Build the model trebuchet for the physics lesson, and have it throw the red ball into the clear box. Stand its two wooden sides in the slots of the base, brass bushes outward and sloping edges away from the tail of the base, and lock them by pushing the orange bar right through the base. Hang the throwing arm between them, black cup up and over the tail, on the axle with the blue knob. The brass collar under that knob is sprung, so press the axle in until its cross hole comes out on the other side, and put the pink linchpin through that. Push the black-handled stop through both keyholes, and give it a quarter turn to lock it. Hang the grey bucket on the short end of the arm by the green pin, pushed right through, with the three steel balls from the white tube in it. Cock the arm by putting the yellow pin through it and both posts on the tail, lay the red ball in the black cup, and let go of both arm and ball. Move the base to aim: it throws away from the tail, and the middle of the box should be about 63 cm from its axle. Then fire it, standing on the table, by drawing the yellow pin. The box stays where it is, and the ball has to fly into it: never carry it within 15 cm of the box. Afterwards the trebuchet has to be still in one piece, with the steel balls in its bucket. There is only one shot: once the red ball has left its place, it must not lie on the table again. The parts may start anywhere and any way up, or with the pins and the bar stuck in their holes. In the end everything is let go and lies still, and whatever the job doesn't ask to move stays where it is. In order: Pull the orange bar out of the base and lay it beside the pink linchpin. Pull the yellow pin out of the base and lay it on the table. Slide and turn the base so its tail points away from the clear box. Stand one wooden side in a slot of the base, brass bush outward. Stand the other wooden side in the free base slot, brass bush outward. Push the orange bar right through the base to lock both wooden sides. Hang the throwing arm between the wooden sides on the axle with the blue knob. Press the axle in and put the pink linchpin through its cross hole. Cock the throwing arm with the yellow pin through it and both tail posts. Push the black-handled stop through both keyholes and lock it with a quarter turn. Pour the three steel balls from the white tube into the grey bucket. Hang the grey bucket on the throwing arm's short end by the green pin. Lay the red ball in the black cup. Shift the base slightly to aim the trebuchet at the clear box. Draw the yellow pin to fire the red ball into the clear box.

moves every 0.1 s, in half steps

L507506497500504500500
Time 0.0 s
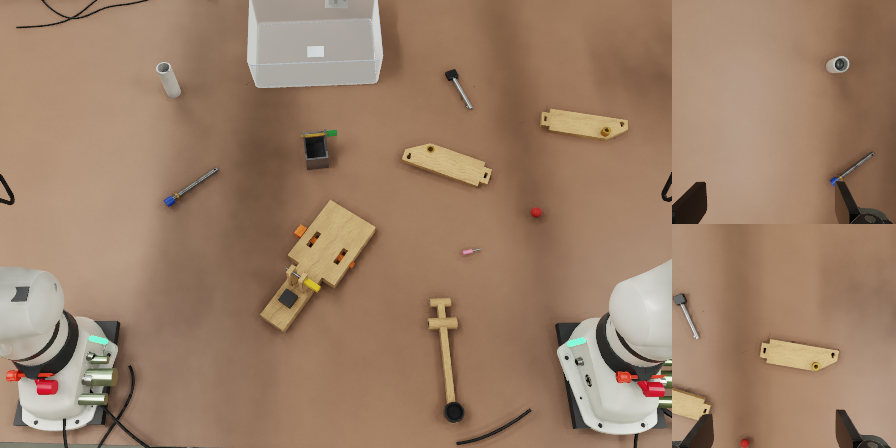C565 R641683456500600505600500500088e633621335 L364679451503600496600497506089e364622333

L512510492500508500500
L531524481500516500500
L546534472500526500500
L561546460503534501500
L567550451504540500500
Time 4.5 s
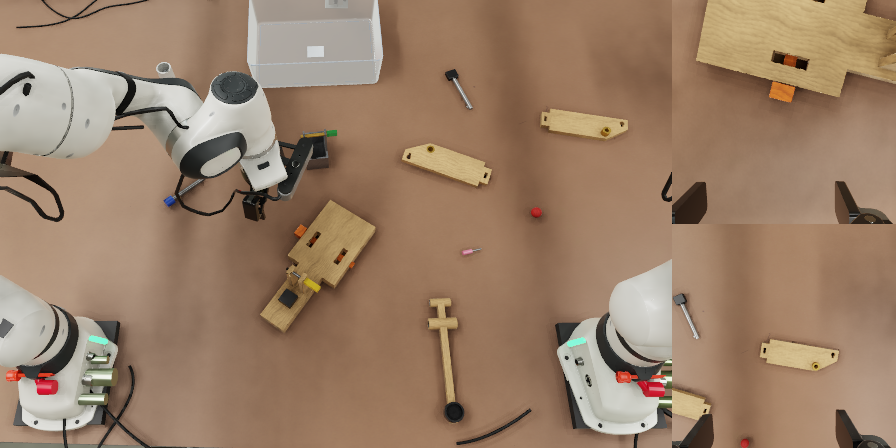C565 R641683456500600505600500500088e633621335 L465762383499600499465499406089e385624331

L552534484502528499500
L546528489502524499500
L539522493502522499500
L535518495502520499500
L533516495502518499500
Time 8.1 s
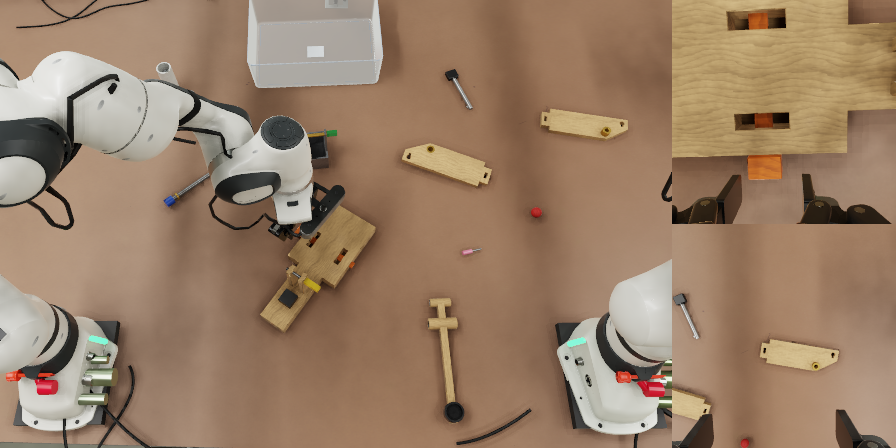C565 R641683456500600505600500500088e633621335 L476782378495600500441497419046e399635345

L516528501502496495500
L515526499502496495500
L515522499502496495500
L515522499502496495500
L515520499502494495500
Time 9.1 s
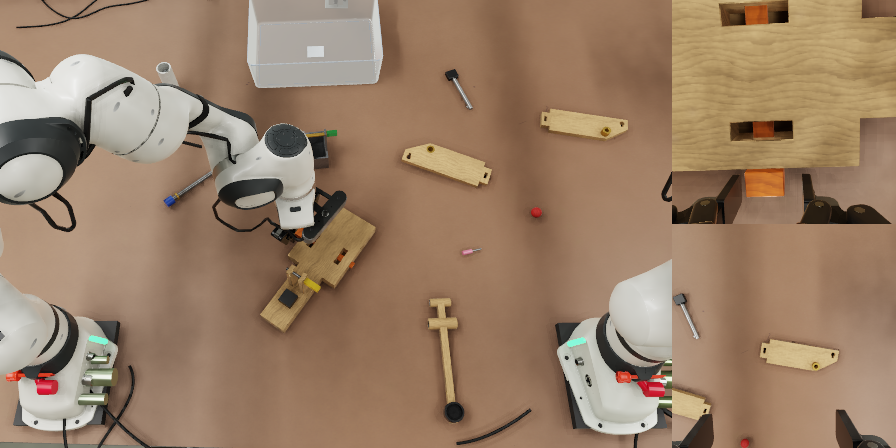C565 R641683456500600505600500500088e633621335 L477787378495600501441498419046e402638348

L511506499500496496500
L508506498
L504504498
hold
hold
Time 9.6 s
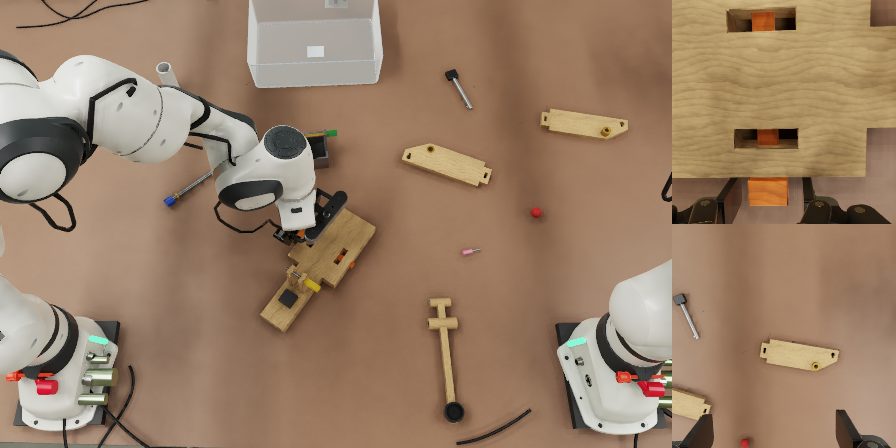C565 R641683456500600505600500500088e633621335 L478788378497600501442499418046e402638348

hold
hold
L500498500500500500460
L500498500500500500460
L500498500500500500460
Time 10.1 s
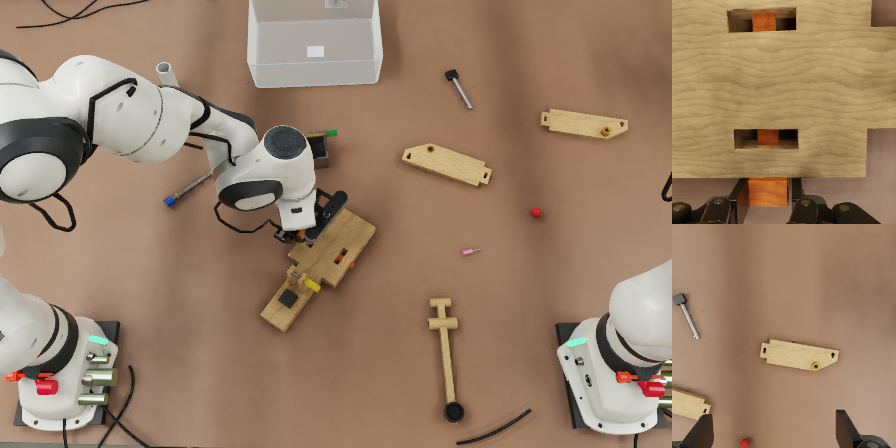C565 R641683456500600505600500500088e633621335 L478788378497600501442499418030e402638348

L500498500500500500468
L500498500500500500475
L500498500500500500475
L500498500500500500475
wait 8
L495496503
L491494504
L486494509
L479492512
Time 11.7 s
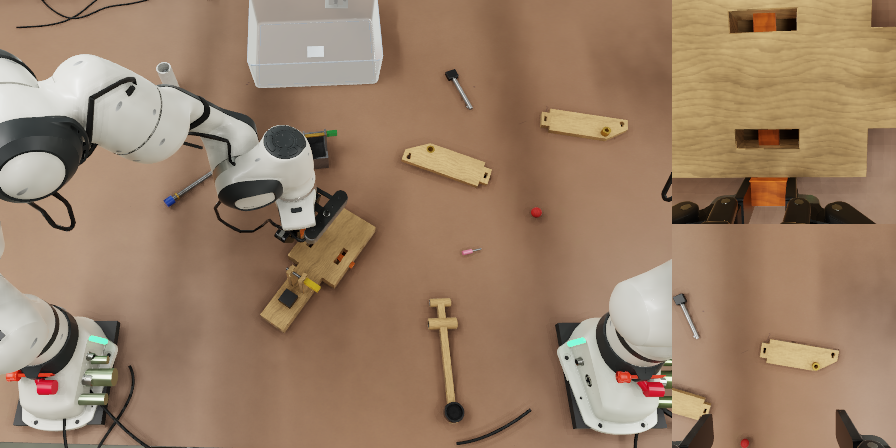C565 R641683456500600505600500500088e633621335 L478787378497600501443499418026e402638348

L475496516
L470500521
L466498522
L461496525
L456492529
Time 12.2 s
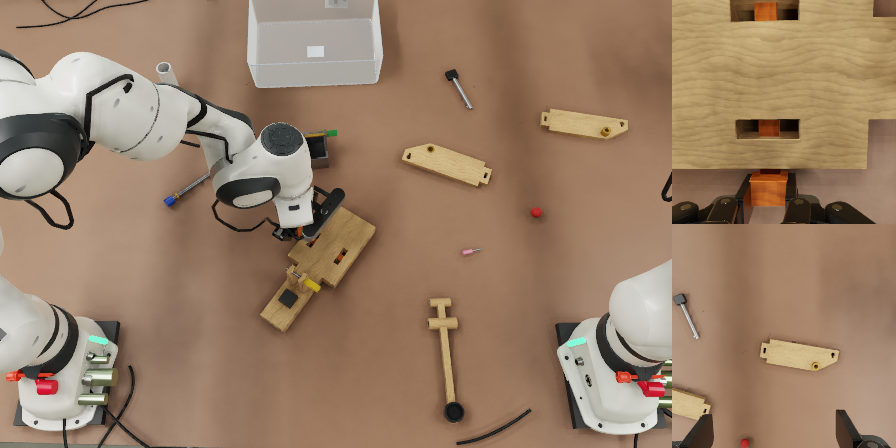C565 R641683456500600505600500500088e633621335 L477788379497600500443499418026e401638349

L453488531
L455486530
L457486527
L461490525
L463492524
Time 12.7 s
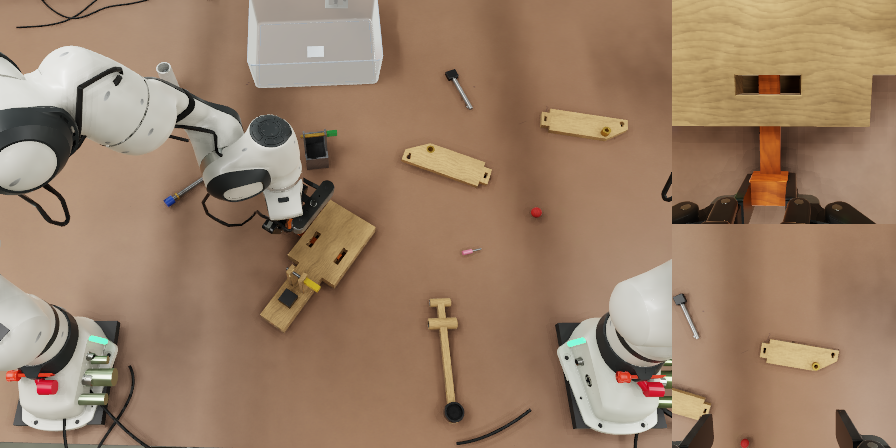C565 R641683456500600505600500500088e633621335 L472787383496600500444498417026e399637350

L463492524
L463492524
L465486523
L465480523
L463480524
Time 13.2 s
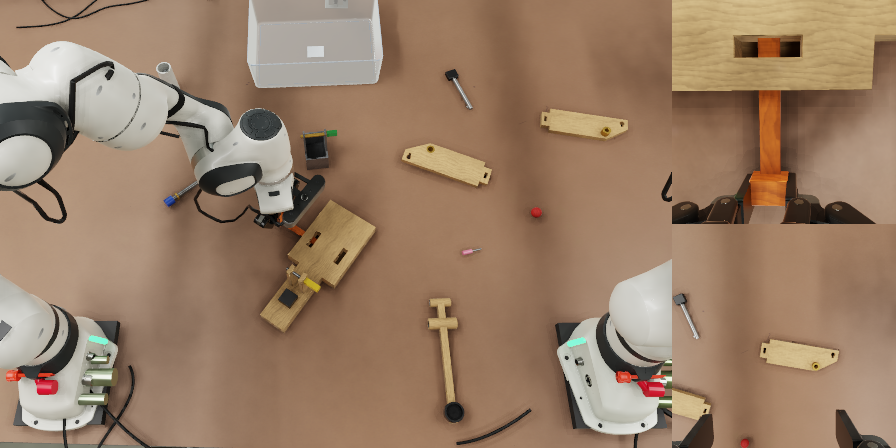C565 R641683456500600505600500500088e633621335 L467787386496600500444498417026e396637351

L463480524
L457484527
L452486529
L448486531
L448484531
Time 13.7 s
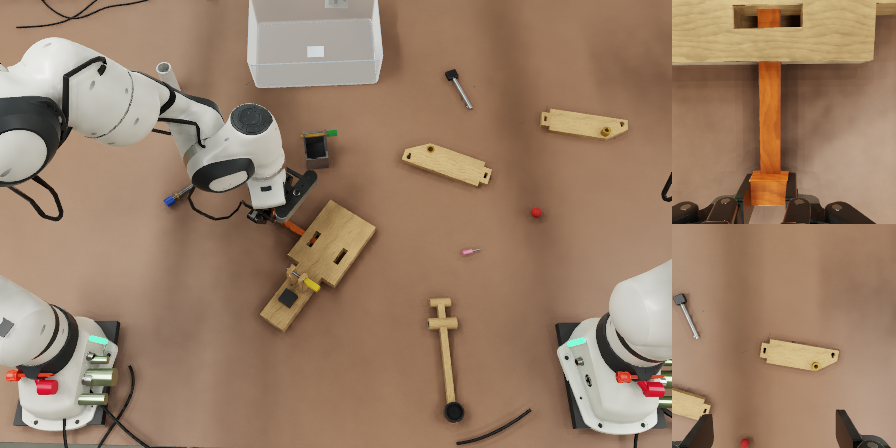C565 R641683456500600505600500500088e633621335 L463787389497600500444498417026e394636351

L450480530
L452476529
L449474528
L446474530
L442478532
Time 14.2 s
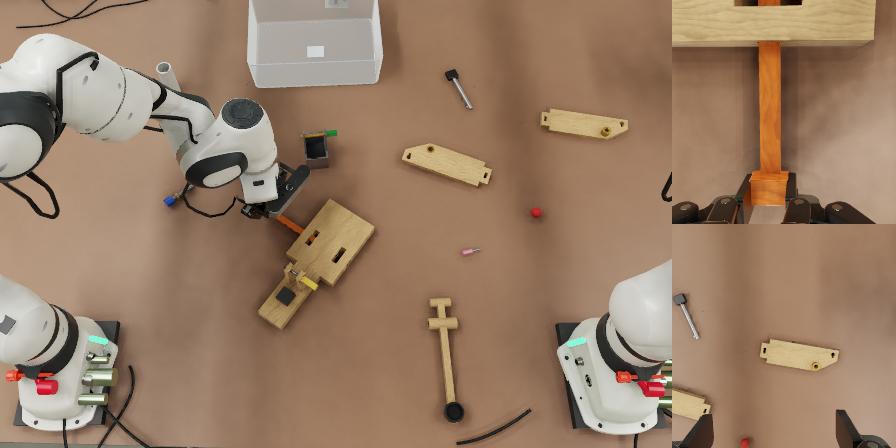C565 R641683456500600505600500500088e633621335 L460787392498600500443499418026e392636352

L440480533
L441480530
L446480526
L446480526
L446480526
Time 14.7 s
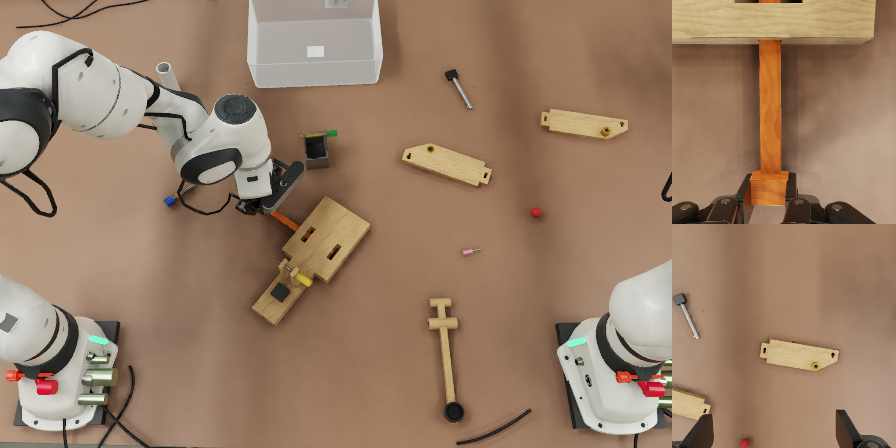C565 R641683456500600505600500500088e633621335 L457787394498600500443499418026e391635353

L442478527
L442478527
L447478523
L450478521
L455480517
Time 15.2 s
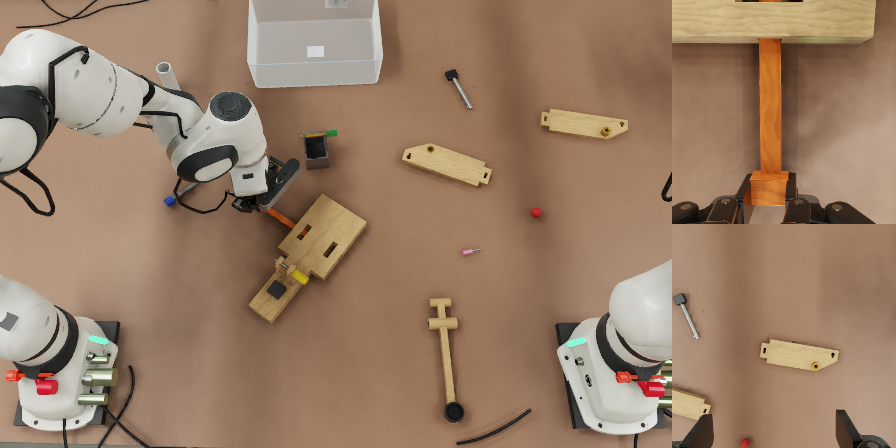C565 R641683456500600505600500500088e633621335 L455787396498600500443499418026e390635353

L457478516
L458478515
L458478515
L458478515
L458478515
L458478515
L458478515
L458478515
L458478515
L458478515
L500500500500500500490
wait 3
L500494500
L500488500
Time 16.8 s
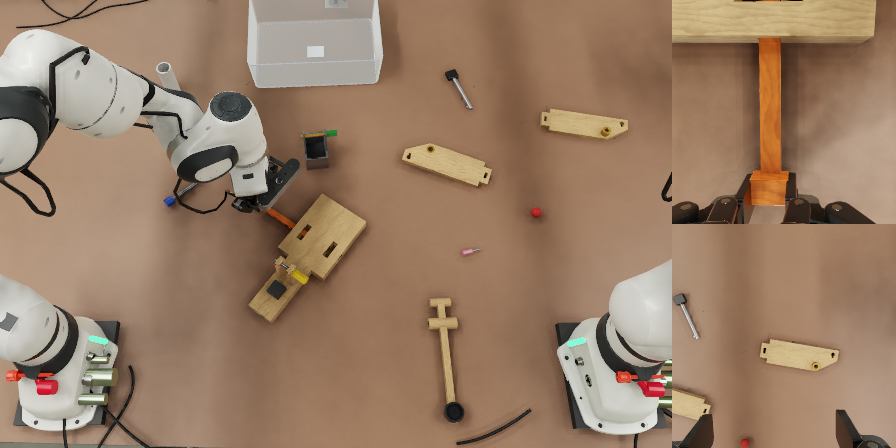C565 R641683456500600505600500500088e633621335 L455787396498600500443499418026e390635352

L504466500
L511446499
L526414503499496498490
L540386505499492498490
L570366512501488497490
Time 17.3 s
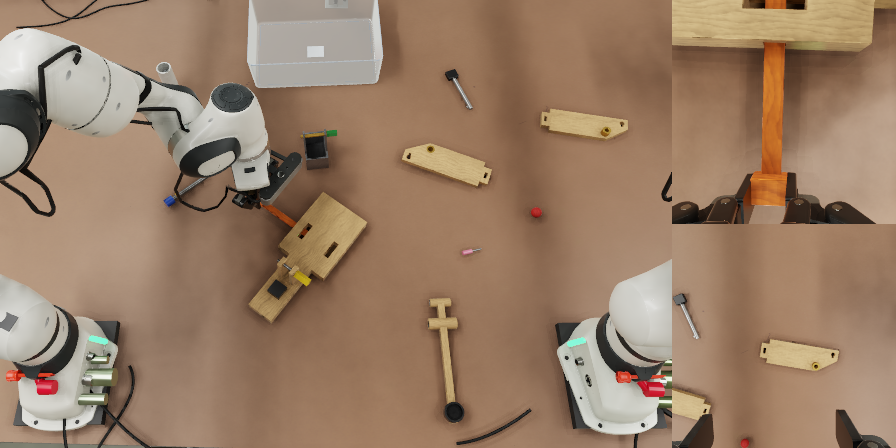C565 R641683456500600505600500500088e633621335 L457781395497600499445497416026e389633349

L596356517502484495490
L584388514502486495490
L595412515501480493490
L602432514499476494490
L615442514498472492490
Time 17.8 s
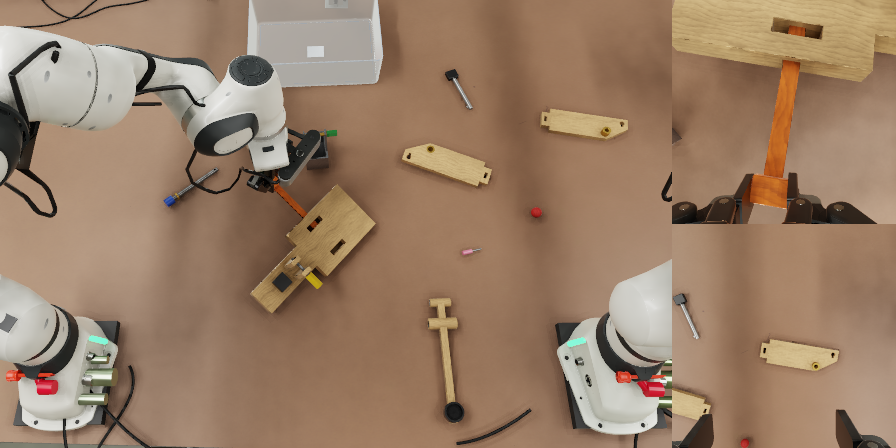C565 R641683456500600505600500500088e633621335 L465766397496600500449498414028e389629344

L631452516498468490490
L645466516498464490490
L649478516497462488490
L627490516498470490490
L626500518498470490490
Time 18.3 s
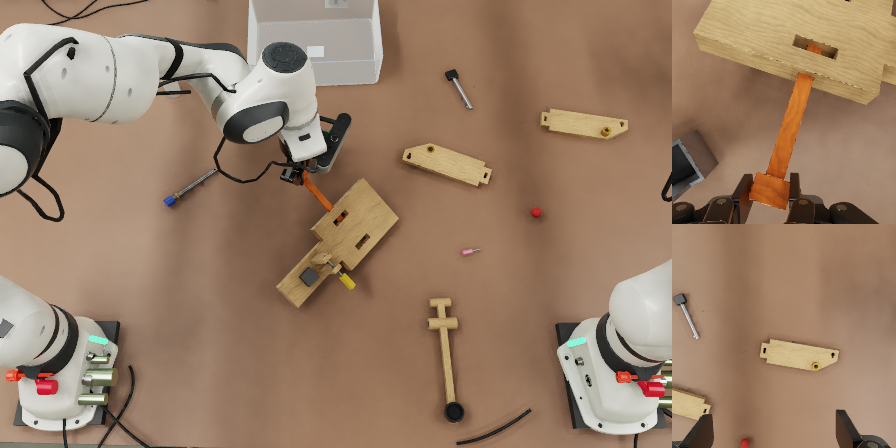C565 R641683456500600505600500500088e633621335 L481760398497600500463499407030e394633346

L500500500500500500490
L500500500500500500490
L496498497
L499496498
L499496498
L494504501497510495490
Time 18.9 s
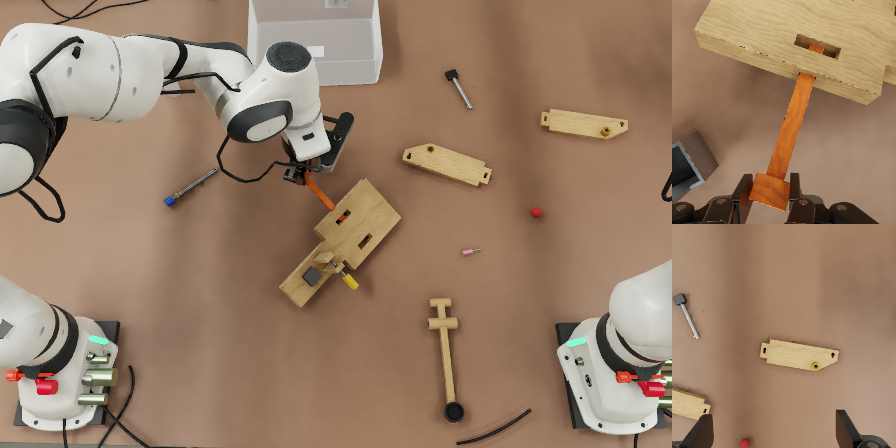C565 R641683456500600505600500500088e633621335 L482761399497600499464498407030e394634347

L491512504496516491490
L488524508491526486490
L485530509487532482490
L485536509484538476490
L485540509484540475490
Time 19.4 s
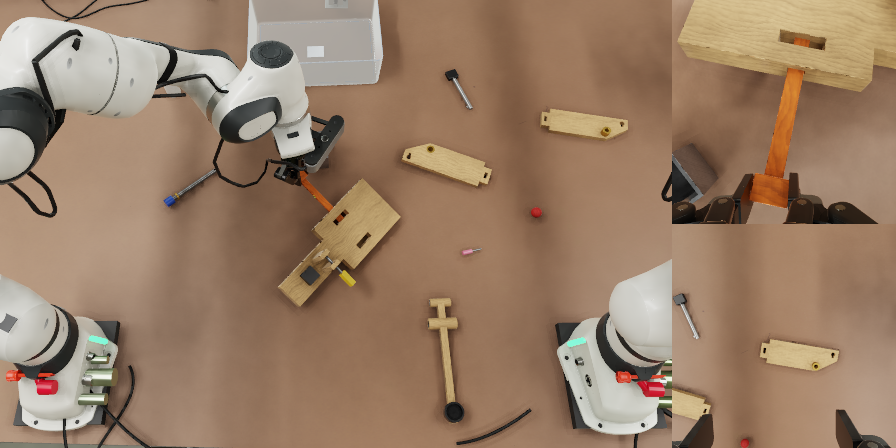C565 R641683456500600505600500500088e633621335 L480766401503600495452497412029e393635351

L486542509485540472490
L488542508486538471490
L492542506485528472473
L494542505483516473474
L495542503482510475475
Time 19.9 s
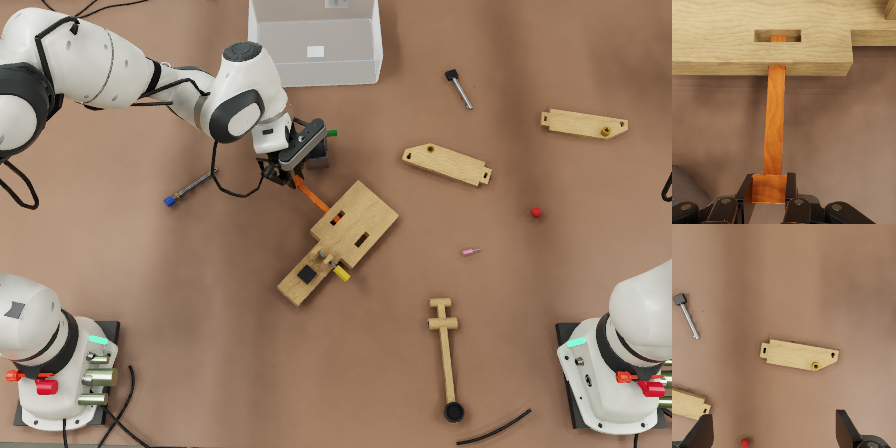C565 R641683456500600505600500500088e633621335 L477776403518597483436498423026e387641362

L496542502482506475490
L500526500487506482490
L502522499488506484490
L504518500490506483490
L506512499491504485490
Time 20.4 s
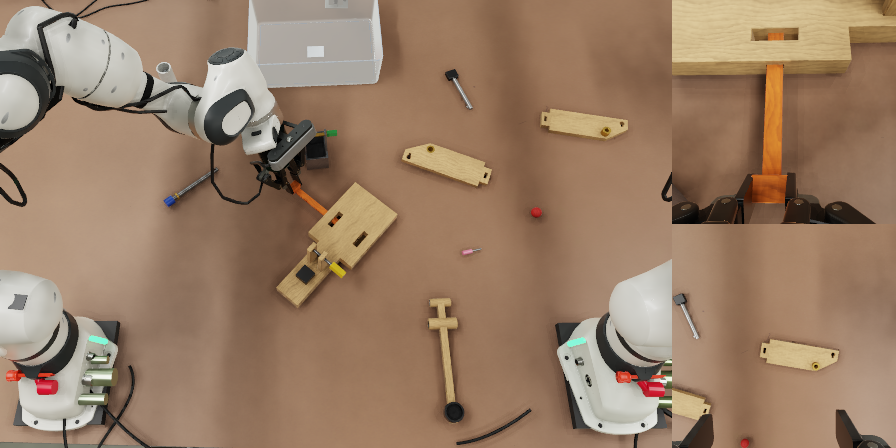C565 R641683456500600505600500500088e633621335 L475783404526593475435498424026e383647370

L506510499491504485490
L507510501491504486490
L507508501491504486490
L507502501493504490490
L507502501493504490490
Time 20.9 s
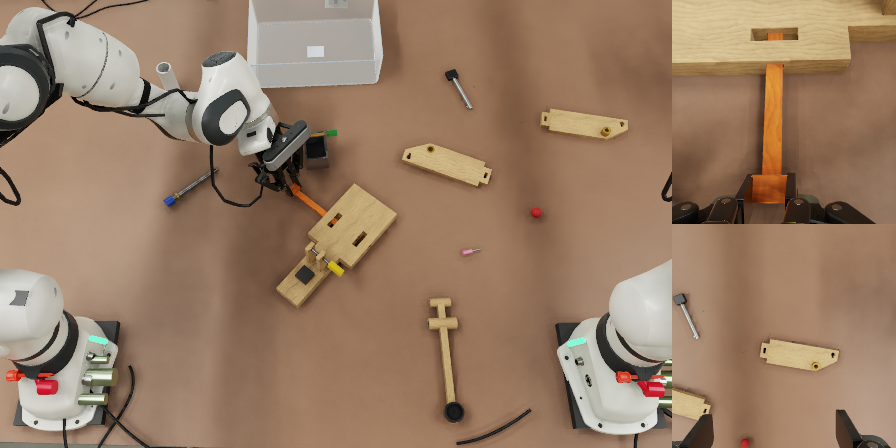C565 R641683456500600505600500500088e633621335 L475787404531591472435498424026e380651374

L507506501492504488490
L507508501492504488490
L507508501493504490490
L507506501494502492490
L507504501495502494490
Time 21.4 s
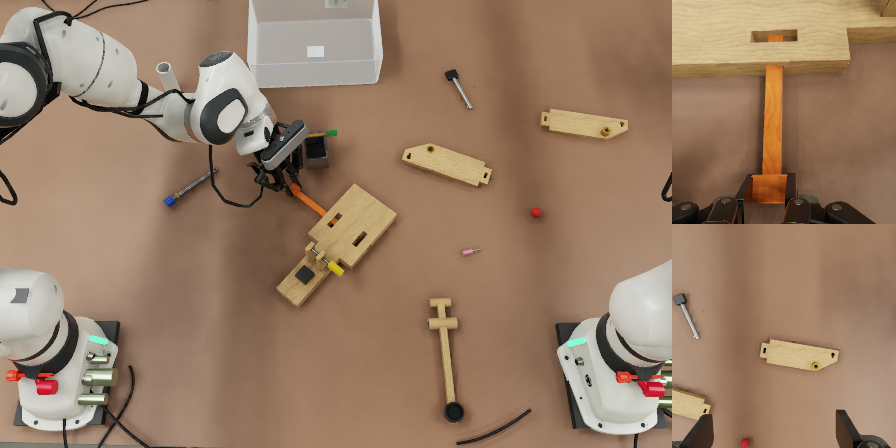C565 R641683456500600505600500500088e633621335 L475787404533590470435499424026e378652375

L507504501496502495490
L507504501496502495490
L507504501497502495490
L507504501
L507504501
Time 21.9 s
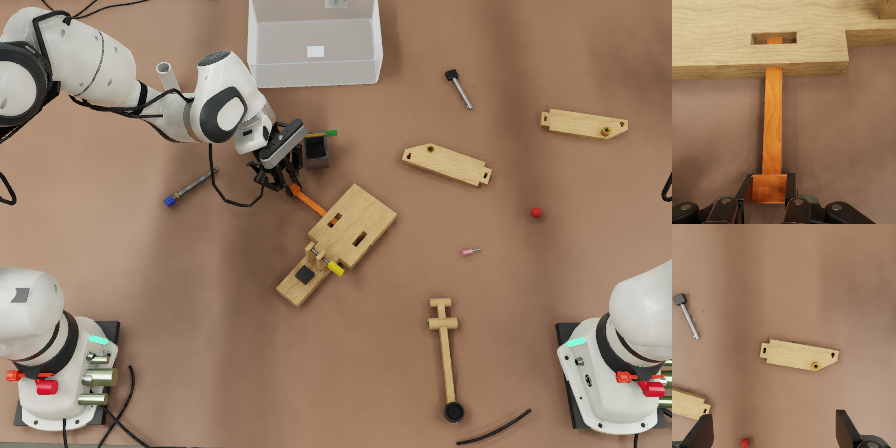C565 R641683456500600505600500500088e633621335 L475787404534588469434499425026e378652376

L507504501
L507504501
L507504501
L507504501
L507504501
L503498501
L498490501502502499490
L495490504
L493488508
L488490508
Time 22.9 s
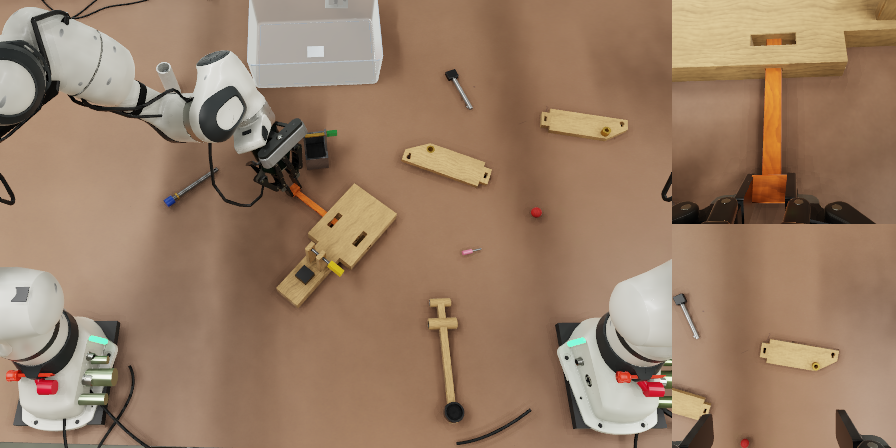C565 R641683456500600505600500500088e633621335 L475787404535588468434499425026e377653376

L483494510
L477492513
L475488516
L471492523
L470494530
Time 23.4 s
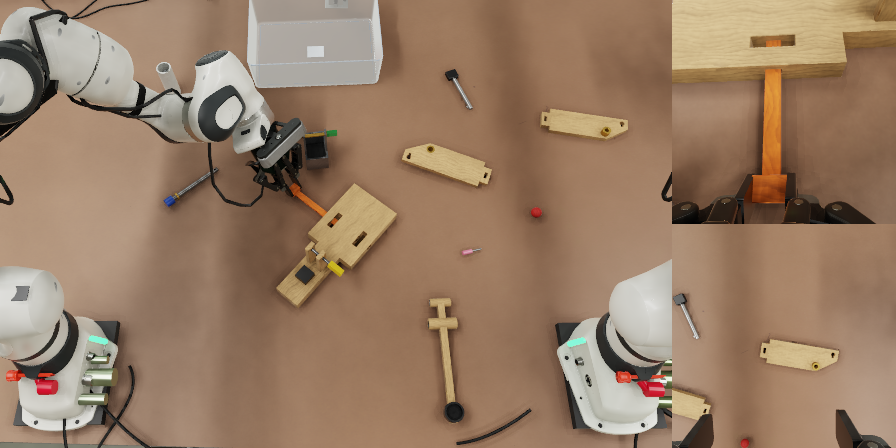C565 R641683456500600505600500500088e633621335 L475787404536587467433500425026e376653377

L463492533
L455490537
L449492542
L443494544
L443494544
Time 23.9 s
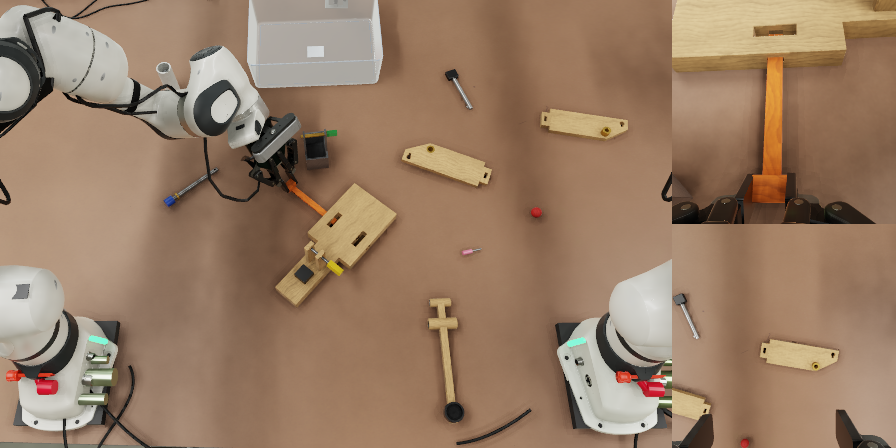C565 R641683456500600505600500500088e633621335 L473787407537587467433500426026e375654377

L450494535503500505490
L457494527503500505490
L468494517503500505490
L474494510502500508490
L476494509502500508490
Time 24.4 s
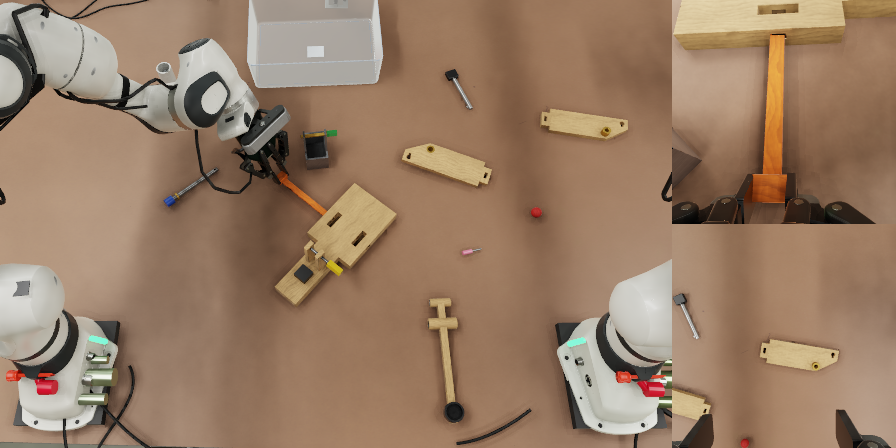C565 R641683456500600505600500500088e633621335 L468786412538587468434501425026e371654378

L474496510502502508490
L474496506502502508490
L477498502502502508490
L479498499502502508490
L481498498502502508490
L481498498502502508490
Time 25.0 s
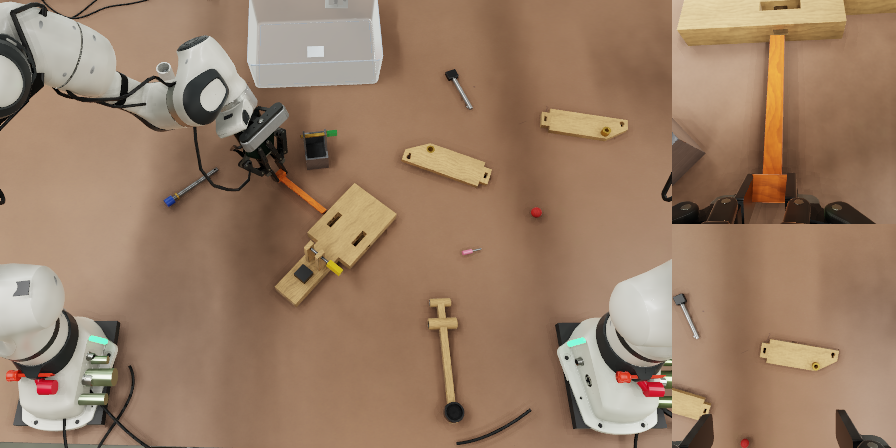C565 R641683456500600505600500500088e633621335 L467786413538587468433501425026e371654378

L481498498502500508490
L482498500502500508490
L484496499501500506490
L488494499503500505490
L492494497
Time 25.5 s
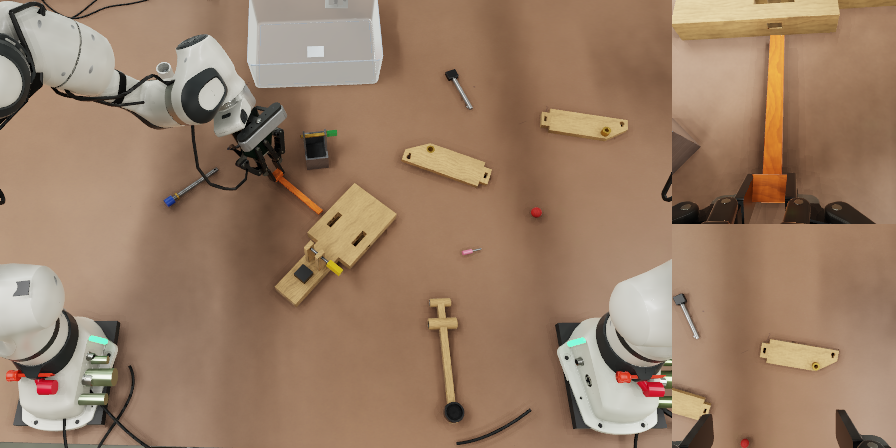C565 R641683456500600505600500500088e633621335 L465786414536588468433500426026e371653377

L496496495
L497500493
L498502492
L500504496
hold
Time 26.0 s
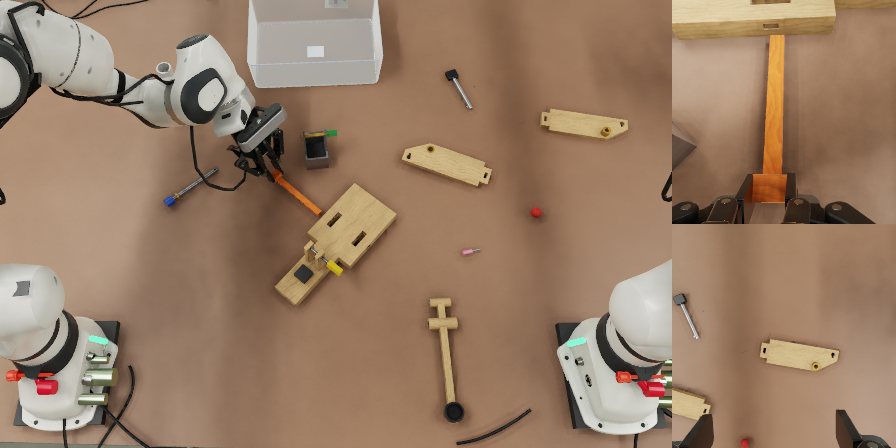C565 R641683456500600505600500500088e633621335 L464785413534588468433499426026e371652377

hold
hold
hold
hold
hold
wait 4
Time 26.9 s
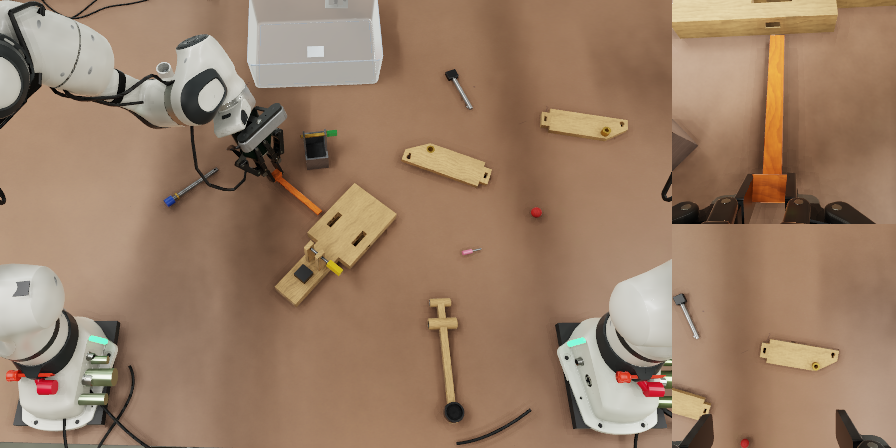C565 R641683456500600505600500500088e633621335 L464786413535588469433500426026e371652376

hold
L499494498
L499488498
L505468497498498501490
L513450499
L530420497498492501490
L544398495496488502490
L566386491494482505490
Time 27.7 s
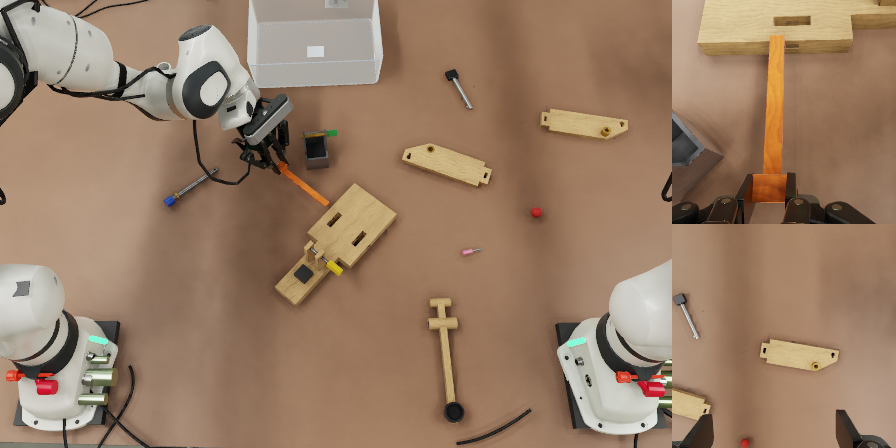C565 R641683456500600505600500500088e633621335 L469777415535589472436501423026e373648373

L585382489492476506490
L597402485491474504490
L601422484492474502490
L596440484492474502490
L595460486492474502490
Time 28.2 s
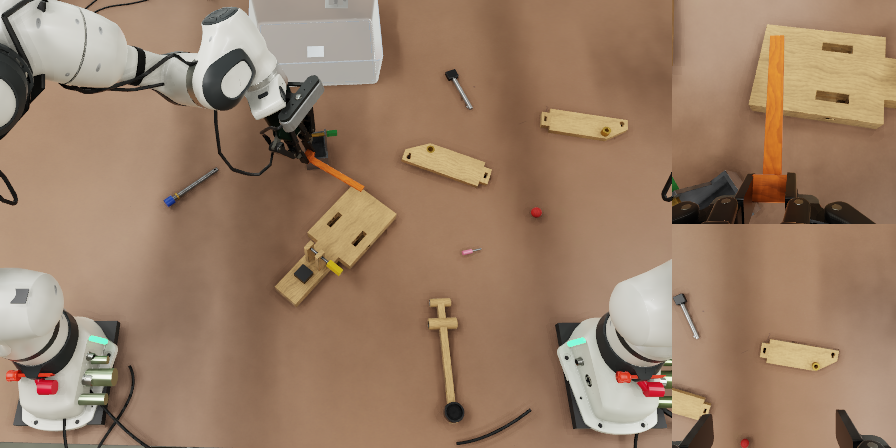C565 R641683456500600505600500500088e633621335 L486762411536591477449498414026e380642366

L596474492493472499490
L600484493493472499490
L576490497493478499490
L579496494495478498490
L583500494494478496490
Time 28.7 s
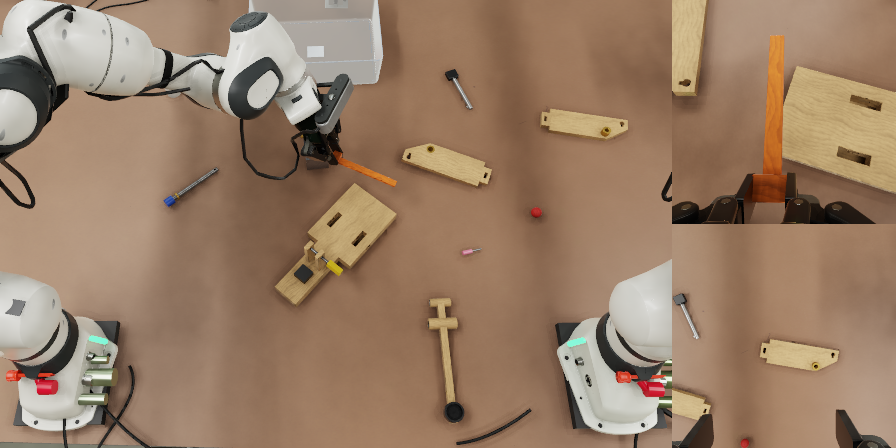C565 R641683456500600505600500500088e633621335 L500759408537591481460497408026e388643364

L594504489494476496490
L580506491494480496490
L583510489494480496490
L585512489496480497490
L594512484496478497490
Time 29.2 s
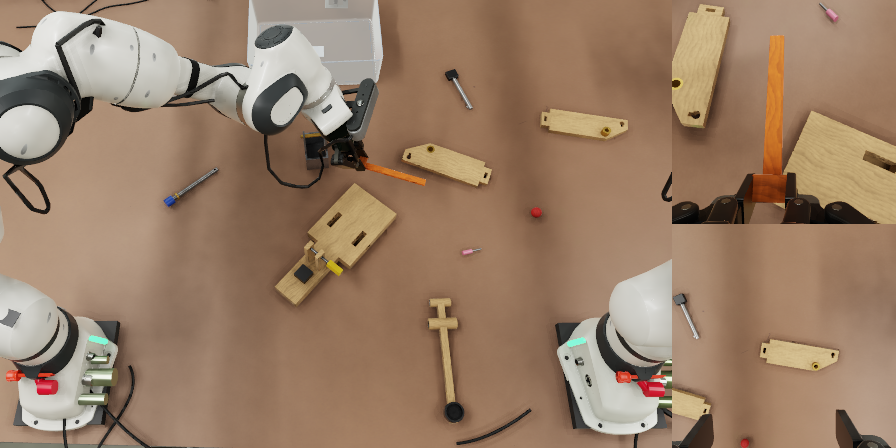C565 R641683456500600505600500500088e633621335 L515758404540590486473497404026e396645362

L578514488496482497490
L578520483496482497490
L578528483496482495490
L586534481496480495490
L569532487496486497490
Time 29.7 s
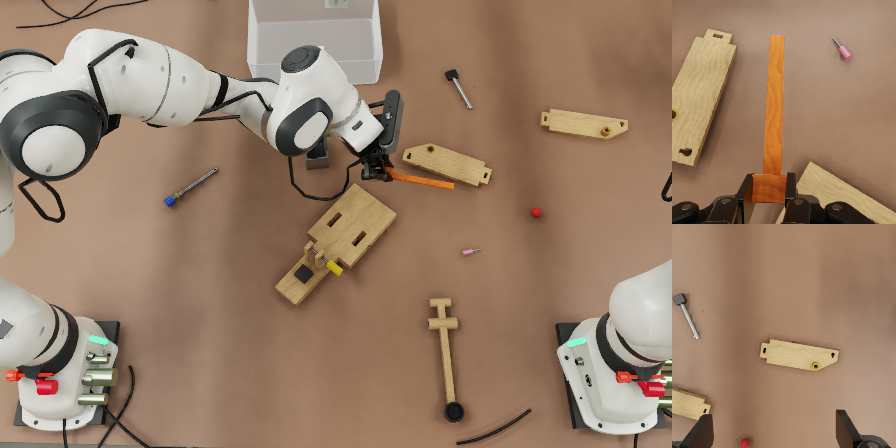C565 R641683456500600505600500500088e633621335 L529759397543590491484498401026e405648359

L568542486496486497490
L570552485496484495490
L575562480497482495490
L560556487496488495490
L557566484496490497490
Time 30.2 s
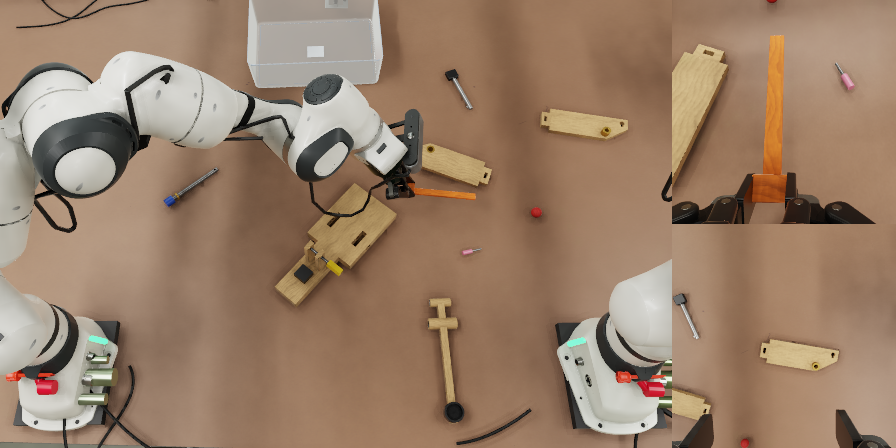C565 R641683456500600505600500500088e633621335 L540765391546589494491498400026e414654356

L556572487496488495490
L558582488497486495490
L547570491498490496490
L543572493496492497490
L539566497496492497490
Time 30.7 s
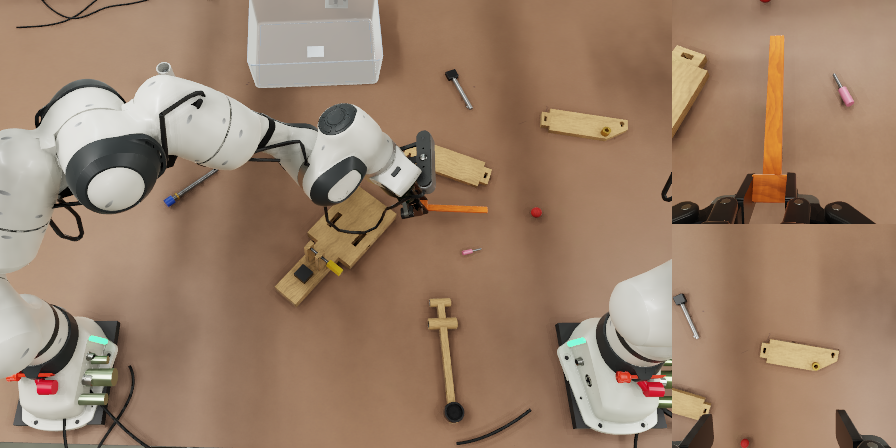C565 R641683456500600505600500500088e633621335 L548774386548587497496498400026e421661355

L536564501496492497490
L529560502496492497490
L526556503497494499490
L520552506497494499490
L517548508
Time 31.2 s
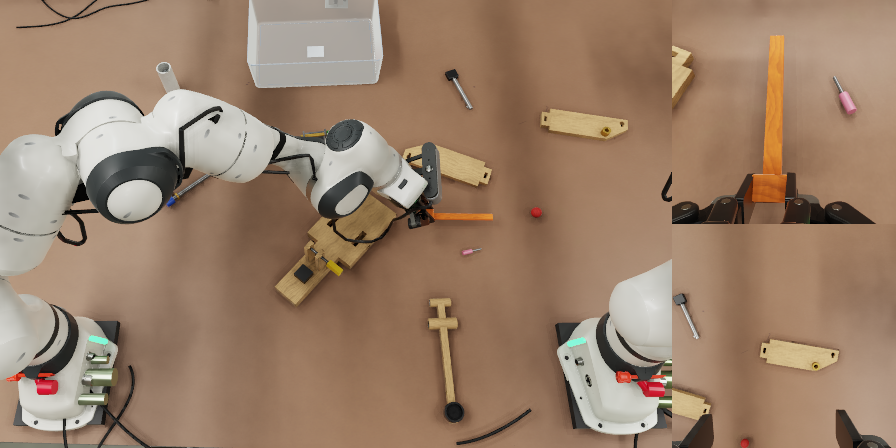C565 R641683456500600505600500500088e633621335 L551780383550587498498498400026e425666354

L515546508
L511542510
L510542511
L508542512
L506540513
